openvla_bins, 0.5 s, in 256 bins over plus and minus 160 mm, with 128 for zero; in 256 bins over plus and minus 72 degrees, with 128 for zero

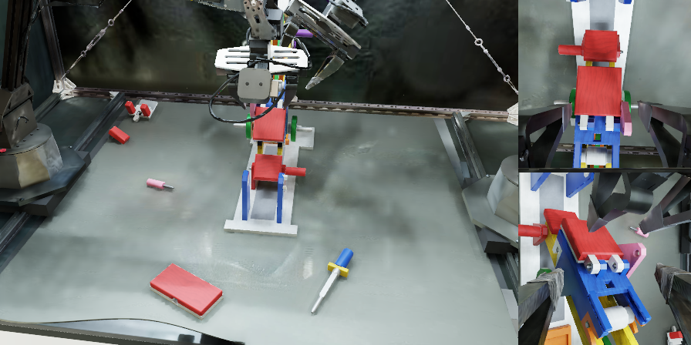R 63 -182 912, -54 84 2, -82 -51 -26, 66. L 10 -123 897, 4 64 77, -100 -4 8, 66. Camera 587, 0 -83 -56

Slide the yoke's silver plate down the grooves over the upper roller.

128 128 128 128 128 128 253 128 129 128 128 128 128 255
